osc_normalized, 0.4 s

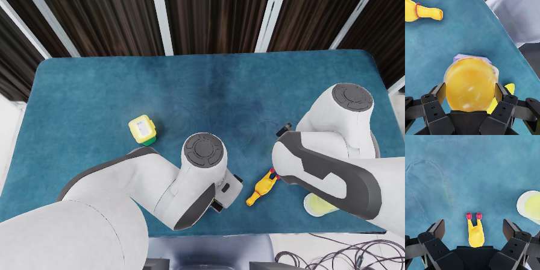R 382 -232 136, 0 0 -100, -76 -66 0, 85. L 283 24 113, -1 0 -100, -80 60 0, 71. Camera 135 20 860, 39 2 -92, 3 -100 -1

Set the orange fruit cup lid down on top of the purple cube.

[0.000, 0.000, 0.000, 0.000, 0.000, 0.000, -1.00, 0.001, 0.000, -0.025, 0.000, 0.000, 0.000, 0.28]
